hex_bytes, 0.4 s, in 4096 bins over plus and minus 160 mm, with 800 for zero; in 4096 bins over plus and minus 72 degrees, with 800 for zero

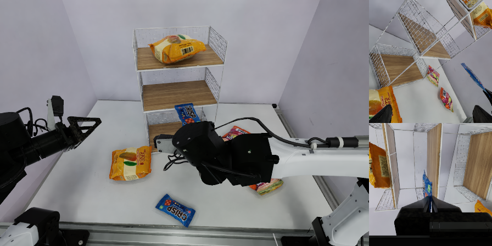R 29 347 377, -18 23 96, 7 97 -22, 5. L -263 364 393, 64 14 75, 59 -71 -38, 84. Camera 668, 1 66 75, 100 -1 0

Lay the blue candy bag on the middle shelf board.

7FB780B4E80589784CFFF8027F17FE80E8048001CE
